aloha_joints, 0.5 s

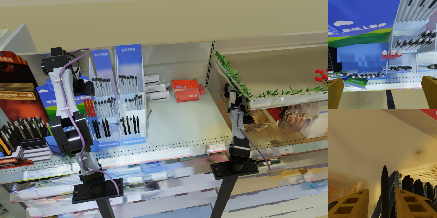R joints -21 178 156 -60 46 48, 481 -620 44, -16 -70 -69, -92 -14 36, 27. L joints 12 76 98 -82 7 12, 279 347 449, 50 -2 -87, -3 -100 0, 93. Camera -507 117 1004, 74 -13 -66, -18 -98 0
[0.208, 1.332, 1.709, -1.434, 0.121, 0.201, 1.00, -0.364, 3.099, 2.722, -1.048, 0.797, 0.846, 0.29]

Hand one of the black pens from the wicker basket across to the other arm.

[0.208, 1.332, 1.709, -1.434, 0.121, 0.201, 1.00, -0.378, 3.104, 2.704, -1.026, 0.767, 0.869, 0.30]
